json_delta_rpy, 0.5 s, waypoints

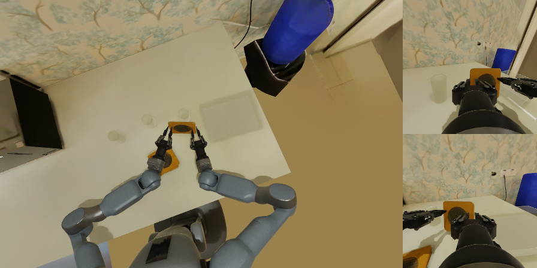R 551 -217 130, 96 2 -29, 0 -100 -6, 21. L 585 -88 130, 84 -47 -27, -46 -88 9, 19. Camera 371 -217 1273, 12 -3 -99, -24 -97 0

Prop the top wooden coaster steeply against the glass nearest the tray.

{"right": {"position": {"x": 15.1, "y": -4.0, "z": -16.6}, "rotation": {"roll": -1.2, "pitch": -5.2, "yaw": -0.4}, "grip": 0.18}, "left": {"position": {"x": 13.9, "y": -12.8, "z": -16.4}, "rotation": {"roll": -0.2, "pitch": -4.9, "yaw": -1.3}, "grip": 0.17}}
